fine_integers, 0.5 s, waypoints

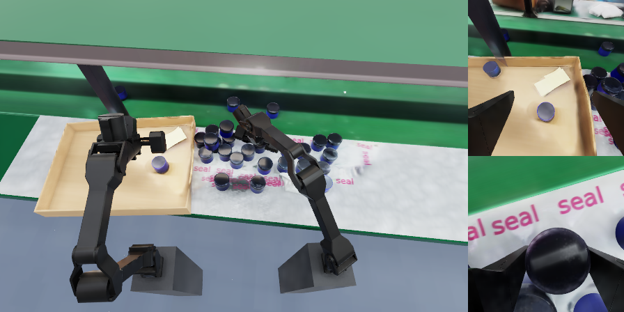R 474 -88 40, 33 -20 -92, -44 -90 4, 54. L 346 311 290, 76 2 -65, 3 -100 -1, 86. Camera -110 16 959, 49 0 -87, -2 -100 -2
47371,-8813,3966,28889,-6510,5607,5379,34599,31120,28993,-28357,-343,-13115,8600

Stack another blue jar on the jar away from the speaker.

47503,-8640,10818,30112,-2200,5894,4344,34599,31116,29015,-28349,-316,-13119,8600
